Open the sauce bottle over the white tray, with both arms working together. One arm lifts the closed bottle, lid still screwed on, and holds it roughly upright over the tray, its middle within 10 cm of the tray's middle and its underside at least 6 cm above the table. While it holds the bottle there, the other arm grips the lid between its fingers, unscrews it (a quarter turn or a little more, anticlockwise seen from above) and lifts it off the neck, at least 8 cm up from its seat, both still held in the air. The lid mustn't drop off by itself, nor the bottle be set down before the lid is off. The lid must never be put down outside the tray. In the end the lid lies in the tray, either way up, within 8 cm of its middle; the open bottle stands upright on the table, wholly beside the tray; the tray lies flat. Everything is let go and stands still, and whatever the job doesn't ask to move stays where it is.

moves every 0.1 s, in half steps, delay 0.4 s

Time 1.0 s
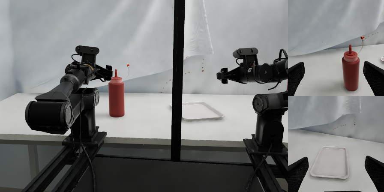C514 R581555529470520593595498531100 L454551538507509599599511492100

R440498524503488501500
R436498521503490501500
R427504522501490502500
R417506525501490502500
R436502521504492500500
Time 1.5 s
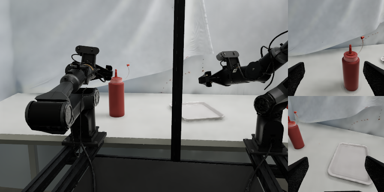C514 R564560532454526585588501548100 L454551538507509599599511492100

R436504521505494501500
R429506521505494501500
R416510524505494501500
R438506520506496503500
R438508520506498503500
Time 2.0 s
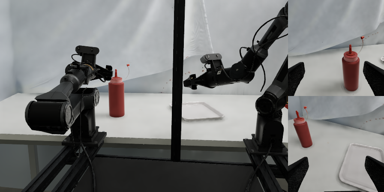C514 R550563536448529580584500554100 L454551538507509599599511492100

R431512520508498505500
R418516523508496505500
R437510519508498505500
R437510519508498505500
R431514520507496508500
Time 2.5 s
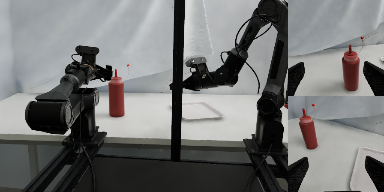C514 R536567539445528579582498558100 L454551538507509599599511492100

R419518524507496508500
R437512519507496508500
R436514517507494508500
R431516520507494508500
R418520523507492508500
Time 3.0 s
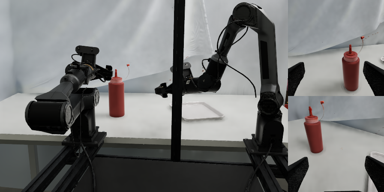C514 R522572543443525578580497559100 L454551538507509599599511492100

R435514515506492506500
R435516520506490506500
R430520523506488506500
R423522527505486509500
R439518522504490507500
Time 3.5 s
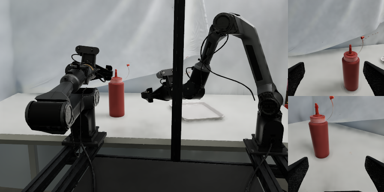C514 R509577548440521577579498561100 L454551538507509599599511492100

R451518524503490505500
R460516523501490502500
R466518525501490502500
R470516520500492500500
R473514518500494500500
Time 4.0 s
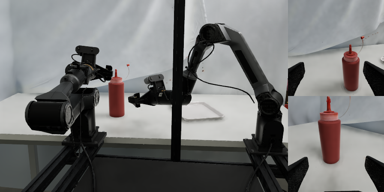C514 R495583552434518573574499567100 L454551538507509599599511492100

R479512515
R482510513501494502500
R484510512
R484508512
R484506512500496500500
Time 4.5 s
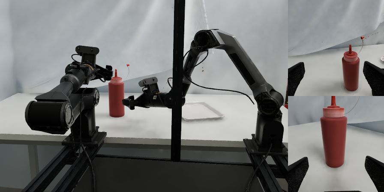C514 R489586555431517570571500571100 L454551538507509599599511492100

R489504509
R492502507
R496502505
R499500505
R499500505
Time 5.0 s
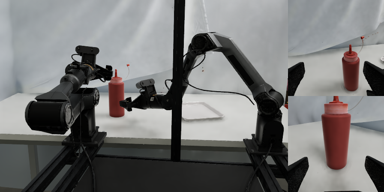C514 R486588557429517568569500572100 L454551538507509599599511492100

R499500505
hold
hold
hold
hold
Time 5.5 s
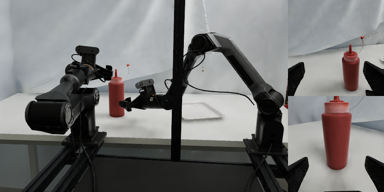C514 R485588557429518568569500573100 L454551538507509599599511492100

hold
R479510519
R460518538
R461518537
R461520537
R462516534
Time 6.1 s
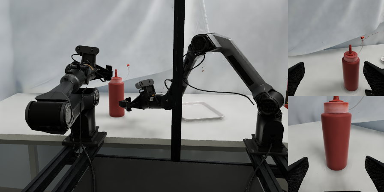C514 R485588558428517568569500573100 L454551538507509599599511492100

R462514534
R467512531
R473510525
R479508519
R483506515
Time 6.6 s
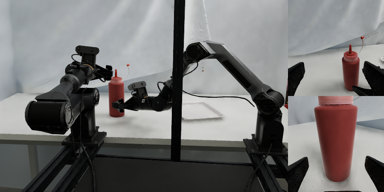C514 R476592566428517568569502573100 L454551538507509599599511492100

R485504514
R487502513
R487500513
R487500513
R490500511
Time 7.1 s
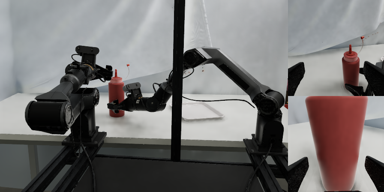C514 R471595571428518567569502573100 L454551538507509599599511492100

R494500506503500498460
R499500503503500498460
R501500502502500499469
R500498500502500499487
R500498500502500499487
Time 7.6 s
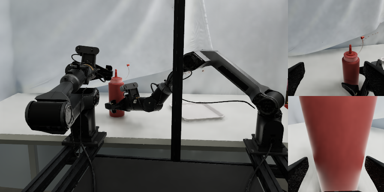C514 R469595573428518567568502573093 L454551538507509599599511492100

R500498500502500499487
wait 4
R500470500 L516490507496508500500
R500442500 L531480514493516500500
R500422500 L552464525488524500500
R501402502 L566448533490530499500
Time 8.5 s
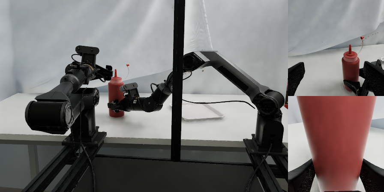C514 R469595573428518567568501573069 L454551538507509599599511492100

R499388505504502511490 L566446533492528498500
R513392511506504515490 L570448536492528498500
R531406514506506515490 L572452539490526499500
R548420514505510513490 L575452541488526500500
R536432514505508513490 L553462531492518498500
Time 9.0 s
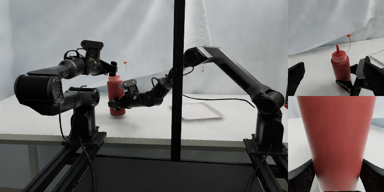C514 R469592572429525565567498574069 L462548541520519596597511478100

R546432515506508515490 L556464532493518500495
R560430516509508516490 L562468535489520502495
R576428518509510516490 L575464541486524504500
R556430516510508517490 L557472529489518502500
R556432516508506518490 L559478530489520504500
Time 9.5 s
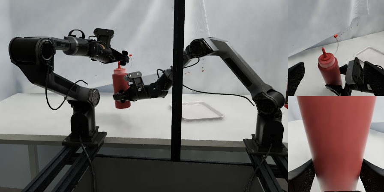C514 R475586573431526567569498572069 L474541548534527590592509462100

R561434513510504517490 L566480533487524505500
R575436514509504516490 L579476539485528506500
R582438517509506516490 L581478538485530506500
R585440517510506517490 L578482538485528506500
R581442515510504517490 L574484535484528509500
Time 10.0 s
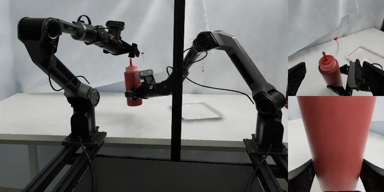C514 R489584575435526571573497568069 L486536555545536582586508449096

R580444513510504517490 L573488534486530508495
R580444513509502516490 L569490531486530508495
R580446513509502516490 L568492529488532507500
R580448513509502516490 L566494529489532504500
R580450513509502516490 L566498529489532504500
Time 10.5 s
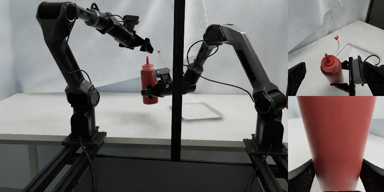C514 R508582578438525574576498565069 L501533563557548567573508433094

R579450512509502516490 L563498528490532506500
R579452512511502514490 L562500526491532505500
R579452512511502514490 L562502526491532505500
R579454512511500514490 L564504525491532505500
R579456512510502513490 L565506524490532503495
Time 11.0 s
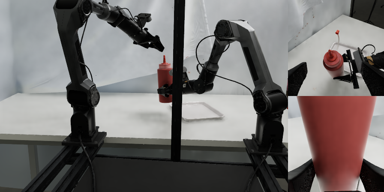C514 R526581581440525576578498563069 L515533569566556549556505418091

R578458510510502513490 L563508521492532502495
R571458509510502513490 L561510517492530502500
R550458506510500513490 L550506510494524501500
R523456503510498513490 L546506508496522500500
R502456499510498513490 L542506505498520501500
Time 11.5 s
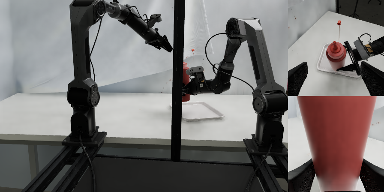C514 R545581584442524578580499560069 L526535576572562531538502408088

R495458499509498511490 L541506506498518501500
R493458500509498511490 L537506504497516499500
R493458500509498511490 L531504501497514499500
R495460499507498512490 L526502501498512501500
R496466500506498510490 L525502499498512501500
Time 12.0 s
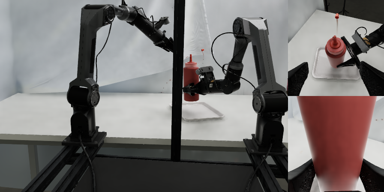C514 R553580585443523578581499559069 L535537579574565518524500403087

R497478499504500507490 L525502499498510501500
R500492500 L523504500498510501500
L518502499498508501500
L512500497500506500500
L507500496
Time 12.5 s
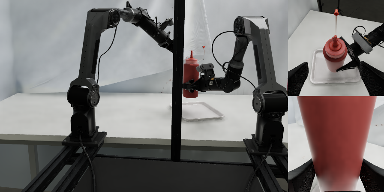C514 R553576585441518579580501560069 L539539581574566512517499401087

L505498497
L505498497
L507498496
L505498497
L503498498
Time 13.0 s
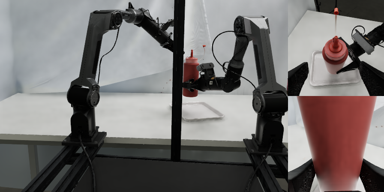C514 R552575584441517579580501560069 L541540581574566509514498401087

hold
hold
hold
L520512502
L539524503
L534522503
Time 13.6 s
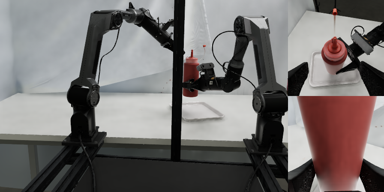C514 R553575585441517579580501560069 L542539581574566509513498401087

L535520507
L532514511
L533512513
L529514511
L522512510
L518508510
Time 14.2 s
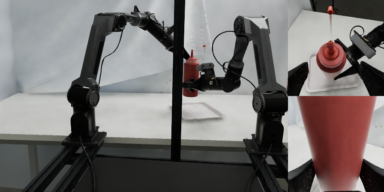C514 R553575585441517579580501560069 L548544581574566507511498401087

L516506511
L516506511
L516506511
L513506511
L508502509500496500460
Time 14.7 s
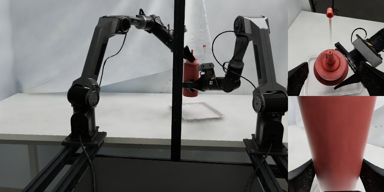C514 R553575585441517579580501560069 L554546581575566507511498401087

L502500508500496500460
L500498507502496499468
L499500503500498500487
L501498502500498500488
L500498500500498500488
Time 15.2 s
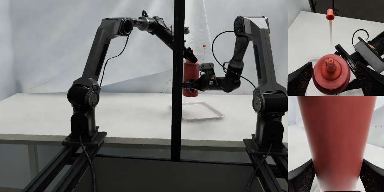C514 R553575585441517579580501560069 L556548582575566507511498401063

L500498500500498500489
hold
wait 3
R500500500500504500490 L498498501500490500490
R501500502500508500490 L499500503500480500490
R504500502500514500490 L499500503500468500490
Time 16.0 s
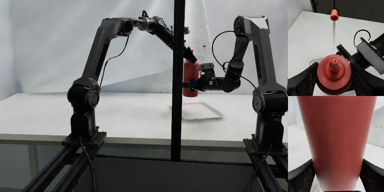C514 R553575584441517579580501560069 L556548583574566508512498401052

R504500502502518499490 L499498503500460500490
R505498501502520499490 L499498503500454500490
R506498503502522499490 L499498503502452499490
R506498503501522497490 L499496503502452499490
R506498503501522497490 L497496502502454499490
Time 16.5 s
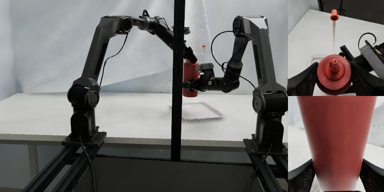C514 R552575585444517581583502556069 L556548583573567517524498403052

R505498501501520497490 L497496502500456500490
R505498501501520497490 L497498499500458500490
R504498500501518497490 L497500499500460500490
R504498500501518497490 L496498500500460500490
R504498500501518497490 L496498500500458500490
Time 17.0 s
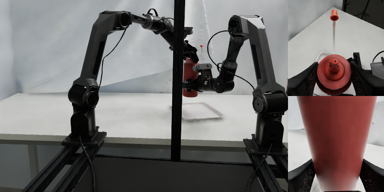C514 R553575585457517588590502544069 L556548584562567541555500416052

R505498501501518497490 L496500500500456500490
R505498501501520497490 L497500502501454502490
R504498502501520497490 L498500504501452502490
R504496502501520497490 L496502505501450502490
R503496505502520499490 L491504505501450502490
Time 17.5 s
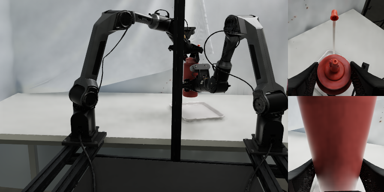C514 R553576585468517593595501532069 L555548584548567557577500436052

R500496504502518496490 L491504505499454503490
R499496505502516496490 L490504506499460503490
R499500505502510496490 L490492503500474504490
R496500505 L490482503500486504490
R496500505 L492458502502496503490
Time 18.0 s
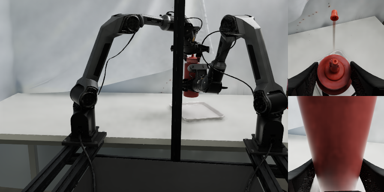C514 R555575585481518597598501519069 L556547584529566569592500461052

R496498505 L493436504504500502490
R495498503 L495428503506506503490
R495498503 L495432503509510504490
R497496502 L493444504509510504490
R497498502 L493450504508508502490
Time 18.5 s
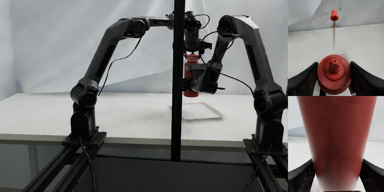C514 R555575585489518598599501511069 L556543584517565574597500478052

L492460502506506499490
L492466502504504500490
L493470504
L496474505503504501490
L493476504
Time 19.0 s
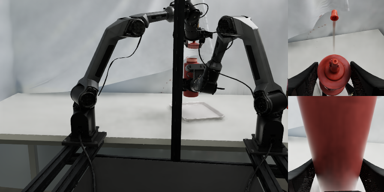C514 R554575585489517598599500512069 L556531584522561576596501472052

L493482504502502503490
L491480505503502501490
L492482507
L492486507
L492488507
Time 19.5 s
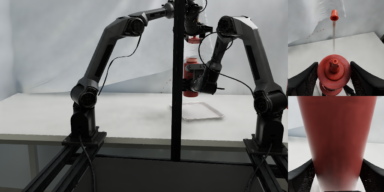C514 R554575585488517598599500512069 L557526583525559577595500469052

L490496506
L490500506
L490500506
L490500506
L491500508
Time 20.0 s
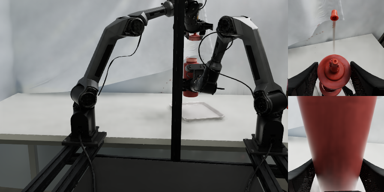C514 R554575585488517598599499512069 L557523583526558577595500468052

L492498507
L497498502
hold
hold
hold
R521500516
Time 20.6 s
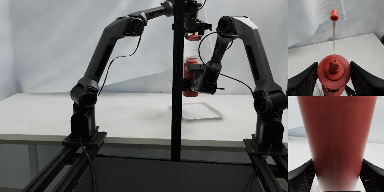C514 R554575585488517598599499512069 L556523584525558577595501468052

R541500529
R561500545 L502516499498504501490
R572504551497504502490 L502532499498506504490
R570508552 L503544501498508504490
R566510549 L505564501495512503490
R565512548 L505578501494516501490
R564510546 L507586500493518500490
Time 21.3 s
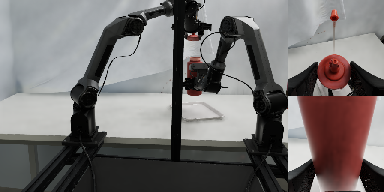C514 R560574590488515598599498512069 L556524584525559577595502468052

R564512546 L507588500495522499490
R561514545497502502490 L509586499495524499490
R560516543 L511584498496524498490
R557518541 L512584497496526498490
R556520539 L512586497496526498490
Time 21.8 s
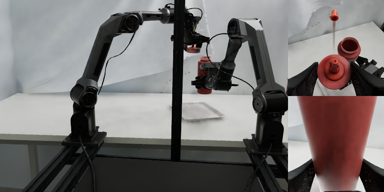C514 R574575601489516598599499511069 L556538584530563572591504459052

R555522537 L512586497496526498490
R553526534497504502490 L512588497497526499490
R549530532 L514594496497526499490
R546530531 L514598496498524501490
R538534524 L512600497498522501490
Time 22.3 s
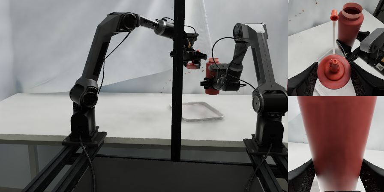C514 R585579609490516598599499511069 L557556583541565564583502445052

R533536520 L511600496498520501490
R527538514 L510598497498518501490
R523536512 L508598498497514499490
R520530511 L508598498499512498490
R518524510 L505592497499510498490
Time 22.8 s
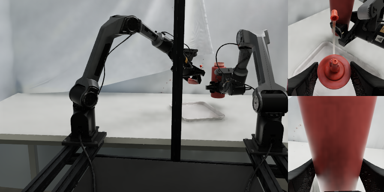C514 R593585615491518598600499510069 L559573583551566555573501432052

R514512508 L502568496499506498490
R513506506 L501556497
R512500505 L501550497
R512500505 L499548498
R511500503 L496548498
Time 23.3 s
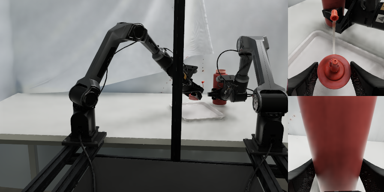C514 R596594617490519598599499510069 L560591582556567549566500425052

R511502503 L498540497
R511504503 L500534496
R512504500 L500530496
R512506500 L498530497
R512506500 L498530497
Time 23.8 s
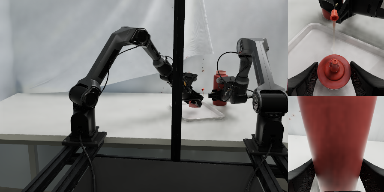C514 R597595618490518598599499510069 L561599582556567549565500424052

R512508500 L500528496
R512508500 L499522494
R511508498 L497516495
R511508498 L498512497
R511508498 L497512495
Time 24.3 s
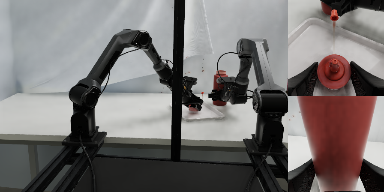C514 R597595618490517598599499510069 L561603582556567549566500425052

R511508498 L499512494
R508508498 L499512494
R506506499 L498512497
R503506498 L498508497
R503506498 L499504498
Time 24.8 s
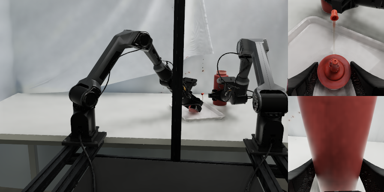C514 R597595619490517598600500510069 L561604582556567549566500425052

R503506498
R502506499
R502506499
R502506499
R502504499
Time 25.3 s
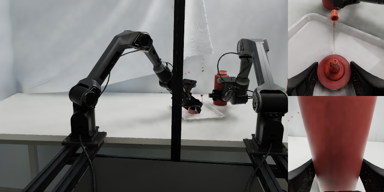C514 R598595619491517598600500509069 L560605582556567549566500425052

R502504499
R502504499
R502504499
R499504498
R499504498
R499504498
R499504498
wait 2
R500504500500500500532 L500500500501500502533
R500504500500500500532 L500500500501500502533
R499502498500500500523 L500500500501500502522
hold
R496500500
R496500500
R496500500
R496482489 L490486492
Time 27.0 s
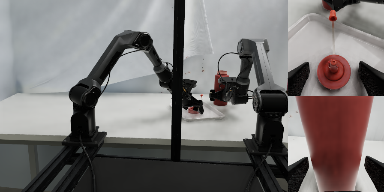C514 R598595619491517598600500509099 L560605582556567549566500425083

R498464478 L481474483
R502434460 L469448472
R503406450 L465424467
R505394441 L466408469
R508396435504502500500 L467404471
